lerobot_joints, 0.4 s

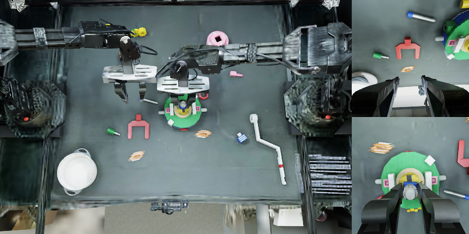R joints -8 22 -1 17 71 77, -6 -25 97, -28 -1 -96, 1 100 -1, 21. L joints 16 5 19 -28 74 -63, -4 123 142, -47 -3 -88, -1 -100 4, 33. Camera -264 -1 990, 24 0 -97, -1 -100 0
{"right_j1.pos": -8.3, "right_j2.pos": 22.5, "right_j3.pos": -1.2, "right_j4.pos": 16.9, "right_j5.pos": 71.1, "right_j6.pos": 77.3, "right_grip.pos": 32, "left_j1.pos": 16.5, "left_j2.pos": 5.4, "left_j3.pos": 19.2, "left_j4.pos": -28.2, "left_j5.pos": 73.6, "left_j6.pos": -63.0, "left_grip.pos": 49}

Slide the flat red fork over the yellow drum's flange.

{"right_j1.pos": -8.3, "right_j2.pos": 22.5, "right_j3.pos": -1.2, "right_j4.pos": 16.9, "right_j5.pos": 71.1, "right_j6.pos": 77.2, "right_grip.pos": 0, "left_j1.pos": 15.8, "left_j2.pos": 10.0, "left_j3.pos": 24.3, "left_j4.pos": -31.1, "left_j5.pos": 65.6, "left_j6.pos": -59.0, "left_grip.pos": 48}
